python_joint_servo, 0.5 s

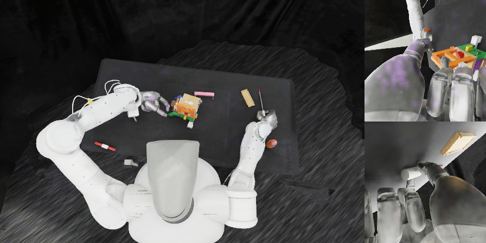R joints 14 -12 108 67 -133 -5 -33, 505 -494 10, 61 6 -79, -1 100 6, 14, tips -41 -84 195, -40 -105 195, -24 -78 98, -3 -82 92, 18 -87 80. L joints 132 -34 -63 99 -7 24 2, 403 65 268, -54 -63 -56, 77 -10 -64, 36, tips -47 71 198, -46 115 198, -25 75 101, -5 78 96, 15 80 86. Camera 42 -27 1288, 30 1 -96, 2 -100 -1
right.servo_j([0.246, -0.205, 1.888, 1.165, -2.318, -0.091, -0.584])
right.gripper.move(0.014)
right.move_thumb(-0.041, -0.084, 0.195)
right.move_index(-0.040, -0.105, 0.195)
right.move_middle(-0.024, -0.078, 0.098)
right.move_ring(-0.003, -0.082, 0.092)
right.move_little(0.018, -0.087, 0.080)
left.servo_j([2.306, -0.590, -1.091, 1.721, -0.127, 0.411, 0.031])
left.gripper.move(0.036)
left.move_thumb(-0.047, 0.071, 0.198)
left.move_index(-0.046, 0.115, 0.198)
left.move_middle(-0.025, 0.075, 0.101)
left.move_ring(-0.005, 0.078, 0.096)
left.move_little(0.015, 0.080, 0.086)

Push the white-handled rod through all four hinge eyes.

right.servo_j([0.239, -0.206, 1.891, 1.200, -2.317, -0.068, -0.606])
right.gripper.move(0.000)
left.gripper.move(0.038)
left.move_thumb(-0.046, 0.071, 0.198)
left.move_little(0.015, 0.081, 0.086)
